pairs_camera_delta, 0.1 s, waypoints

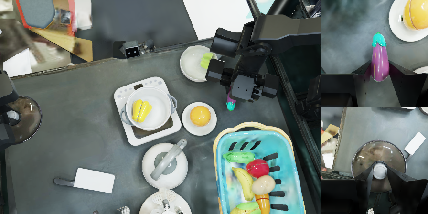R -335 19 614, 19 22 96, 48 83 -28, 23. L 211 -42 789, -5 50 87, -95 -29 11, 27. Camera 781, 1 -31 -95

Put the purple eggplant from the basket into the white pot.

R: position x=+0 y=+0 z=+0 rotation rx=+0.0 ry=-0.1 rz=+0.2 grip=-7 | L: position x=-22 y=-1 z=-27 rotation rx=+0.1 ry=-0.6 rz=-0.6 grip=-5
